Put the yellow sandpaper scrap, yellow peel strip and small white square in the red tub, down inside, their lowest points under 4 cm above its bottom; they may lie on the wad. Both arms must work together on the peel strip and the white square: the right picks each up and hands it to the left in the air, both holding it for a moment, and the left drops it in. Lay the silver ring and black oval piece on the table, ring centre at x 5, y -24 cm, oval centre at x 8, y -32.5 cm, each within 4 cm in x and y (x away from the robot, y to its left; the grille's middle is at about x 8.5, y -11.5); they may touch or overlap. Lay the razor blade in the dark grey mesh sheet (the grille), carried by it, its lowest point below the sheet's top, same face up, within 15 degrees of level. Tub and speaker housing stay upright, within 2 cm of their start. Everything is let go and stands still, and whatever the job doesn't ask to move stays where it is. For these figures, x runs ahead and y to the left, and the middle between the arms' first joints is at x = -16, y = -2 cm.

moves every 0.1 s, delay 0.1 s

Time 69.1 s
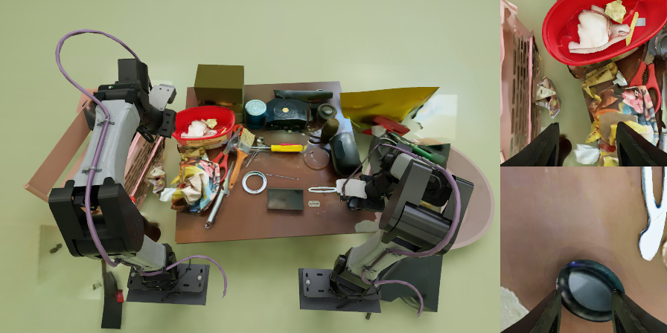C562 R582713326485599504511497599034 L446667364510589544597500478039

R498510495497500500517
R498510494497501501511
R498510494497501501500
R498508494
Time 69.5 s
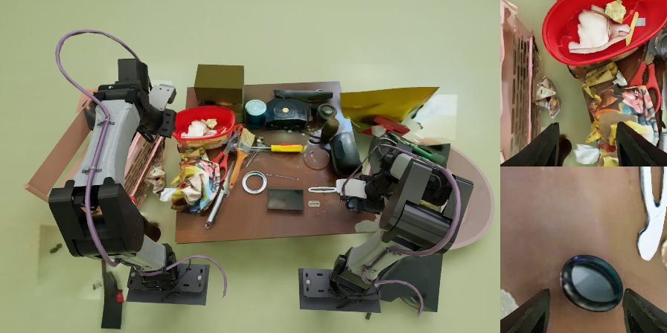C562 R582714326485599503511498599051 L446667364510589544597500478039

R499505496
R502494503503500498500
R505485508507500496500
R503478504504500497500
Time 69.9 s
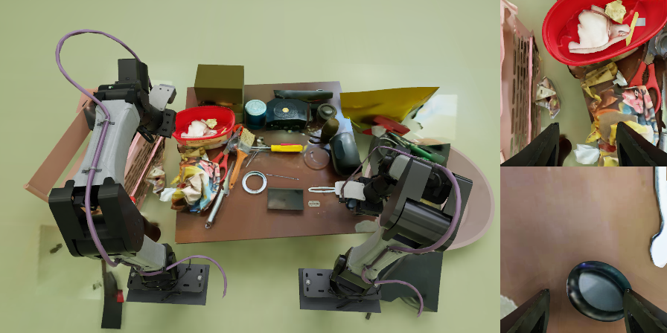C562 R582714326485599505511497599051 L446667364510589544597500478039

R501472500501500499500
R479474497496498498500
R459476498493496495500
R438482500495494491495
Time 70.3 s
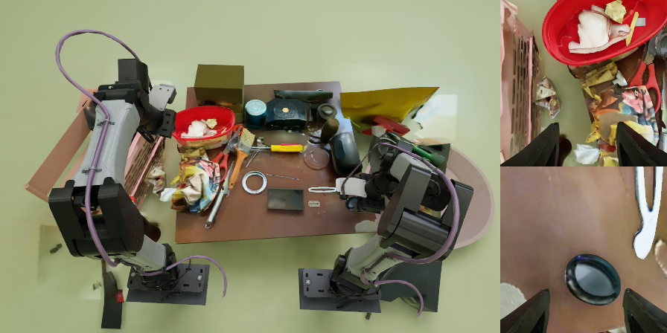C562 R577709326487599503507498600051 L446667364510589544597500478039

R432488500496495488495
R443494499499499488494
R454499498500502489494
R475507499501505491494
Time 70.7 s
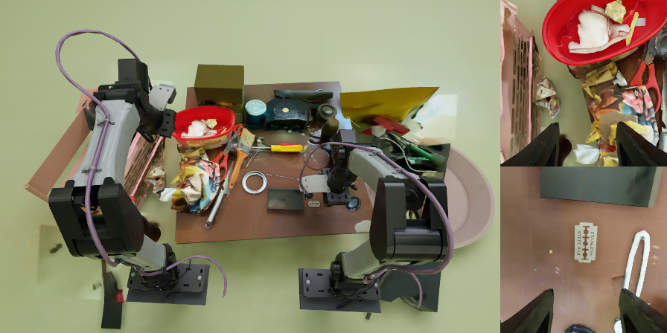C562 R554707327496600499494501600042 L446667364510589544597500478039

R489514502502506493494
R498518503502506496494
R501518504502504497494
R501510506503502498494
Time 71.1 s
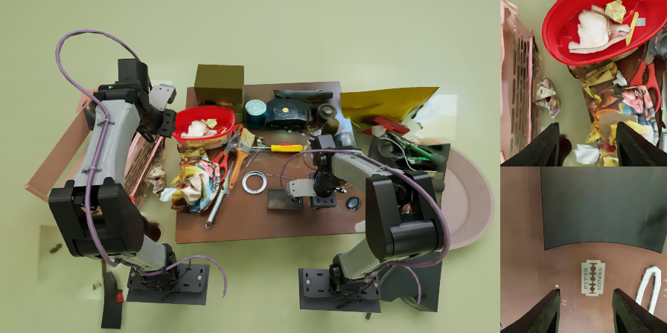C562 R551713326501600498499502600033 L446667364510589544597500478039

R500504507503500499495
R500500506
R500499504
R500499503
